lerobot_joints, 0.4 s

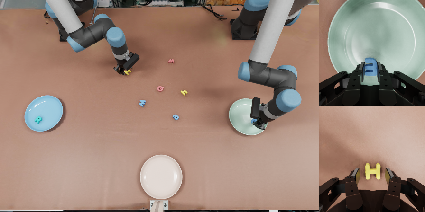R joints -145 -77 129 -142 -90 -15, 281 -169 30, 0 0 -100, 76 -64 0, 49. L joints -195 -64 107 -134 -90 90, 587 502 44, 0 -1 -100, -96 26 0, 22. Camera 868 39 1048, -34 -2 -94, 0 100 -2
{"right_j1.pos": -145.3, "right_j2.pos": -76.9, "right_j3.pos": 129.3, "right_j4.pos": -142.4, "right_j5.pos": -90.0, "right_j6.pos": -15.1, "right_grip.pos": 57, "left_j1.pos": -195.5, "left_j2.pos": -63.6, "left_j3.pos": 107.5, "left_j4.pos": -133.9, "left_j5.pos": -90.2, "left_j6.pos": 89.7, "left_grip.pos": 26}

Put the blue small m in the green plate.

{"right_j1.pos": -145.4, "right_j2.pos": -75.9, "right_j3.pos": 130.0, "right_j4.pos": -144.1, "right_j5.pos": -90.0, "right_j6.pos": -15.6, "right_grip.pos": 10, "left_j1.pos": -195.7, "left_j2.pos": -62.8, "left_j3.pos": 108.1, "left_j4.pos": -135.3, "left_j5.pos": -89.7, "left_j6.pos": 89.4, "left_grip.pos": 40}
